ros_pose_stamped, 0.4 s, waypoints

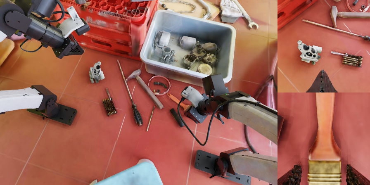R 183 -197 15, 12 30 -95, 92 -40 -1, 53. L 182 243 232, 31 -39 -87, -63 -77 12, 0. Camera -113 -59 728, 39 12 -91, 31 -95 1
right_pose: {position: {x: 0.1834, y: -0.1973, z: 0.0147}, orientation: {x: -0.825, y: -0.541, z: -0.134, w: 0.094}}
right_gripper: {position: 0.0532}
left_pose: {position: {x: 0.1822, y: 0.2434, z: 0.2325}, orientation: {x: 0.915, y: -0.311, z: 0.216, w: 0.140}}
left_gripper: {position: 0.0000}

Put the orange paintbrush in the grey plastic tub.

right_pose: {position: {x: 0.1845, y: -0.1965, z: 0.0158}, orientation: {x: -0.825, y: -0.541, z: -0.135, w: 0.093}}
right_gripper: {position: 0.0000}
left_pose: {position: {x: 0.1742, y: 0.2435, z: 0.2295}, orientation: {x: 0.916, y: -0.313, z: 0.205, w: 0.145}}
